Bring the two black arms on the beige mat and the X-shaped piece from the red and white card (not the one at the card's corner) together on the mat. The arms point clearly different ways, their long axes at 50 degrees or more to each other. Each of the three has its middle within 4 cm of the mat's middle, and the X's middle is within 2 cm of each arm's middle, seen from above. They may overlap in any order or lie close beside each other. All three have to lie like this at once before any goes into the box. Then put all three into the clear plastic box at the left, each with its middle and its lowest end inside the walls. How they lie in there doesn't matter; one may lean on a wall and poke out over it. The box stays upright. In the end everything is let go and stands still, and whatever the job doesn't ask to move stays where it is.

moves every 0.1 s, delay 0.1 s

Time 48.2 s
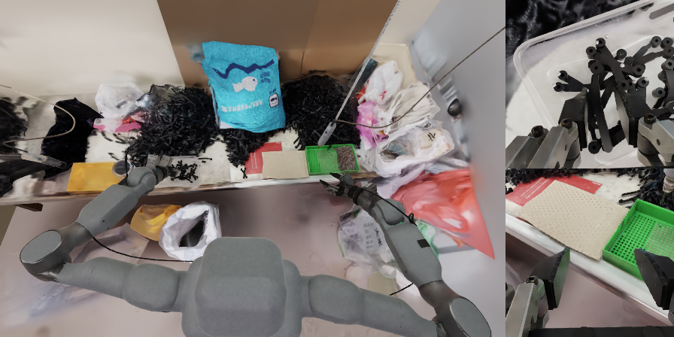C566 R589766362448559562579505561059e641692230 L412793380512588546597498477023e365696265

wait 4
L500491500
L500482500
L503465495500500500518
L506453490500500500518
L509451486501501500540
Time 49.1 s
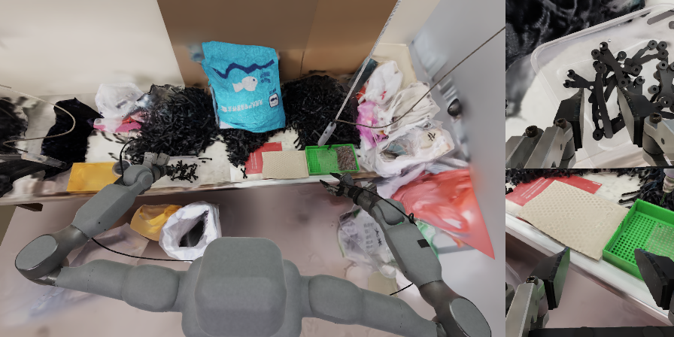C566 R589766362448559562579505561059e641692230 L411784378511588546598499478033e365694262

L509456480501501500533
L506465480500500500531e501465482
L504469482500500500516e501469482
L502478487501500500508e501479487
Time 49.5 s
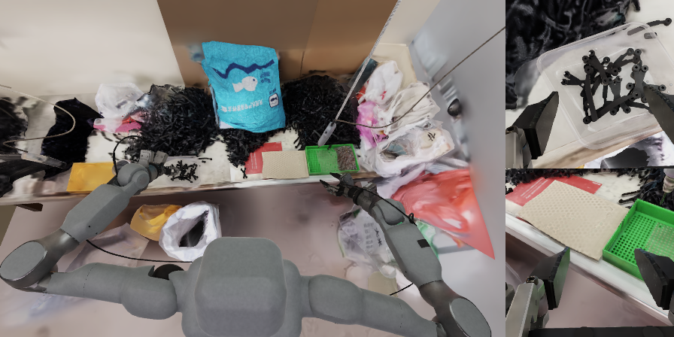C566 R589766362448559562579505561059e641692230 L414772373512588546597498478075e364685257

L500488494e501490492
L501498497
L503500498
L503499499
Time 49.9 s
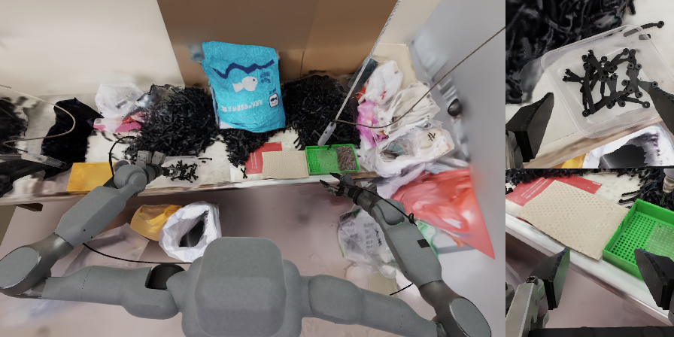C566 R589766362448559562579505561059e641692230 L414768371512588547598499478079e365681254

L502499499
L502500499
hold
hold
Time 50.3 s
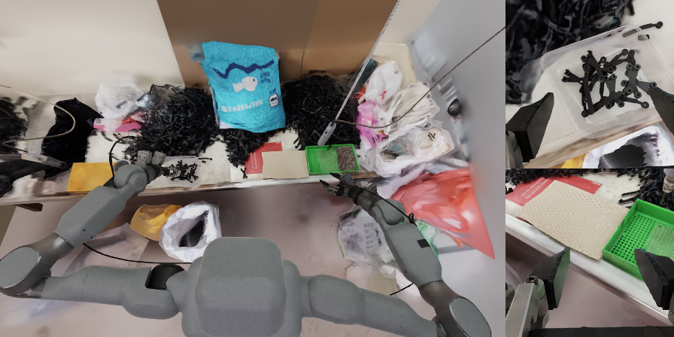C566 R589766362448559562579505561059e641692230 L414767371512588547597499478079e365680254

hold
hold
hold
hold
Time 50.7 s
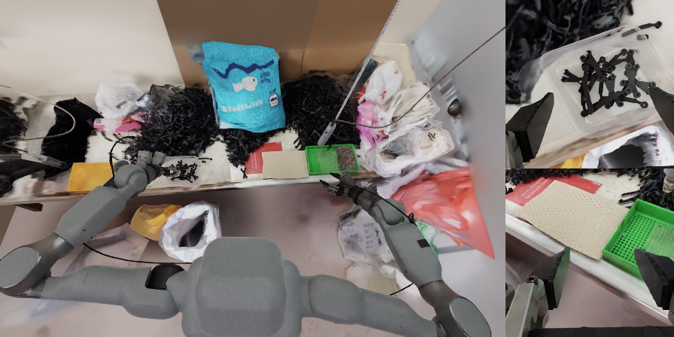C566 R589766362448559562579505561059e641692230 L414767371512588547597499478079e365680254

hold
hold
hold
hold
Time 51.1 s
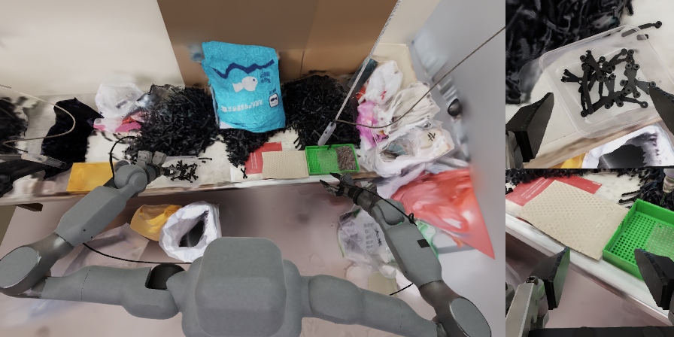C566 R589766362448559562579505561059e641692230 L414767371512588547597499478079e365680254

hold
hold
hold
hold
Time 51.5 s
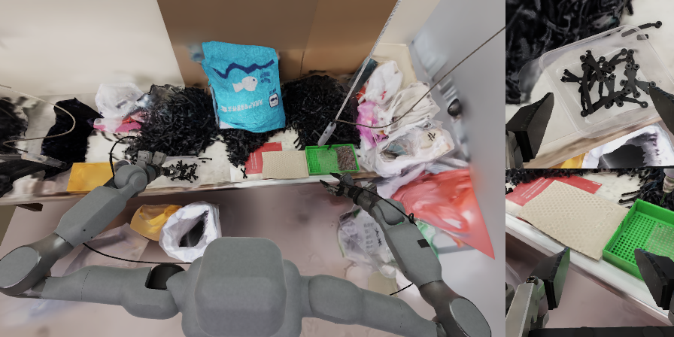C566 R589766362448559562579505561059e641692230 L414768371512588547597499478079e365680254

done
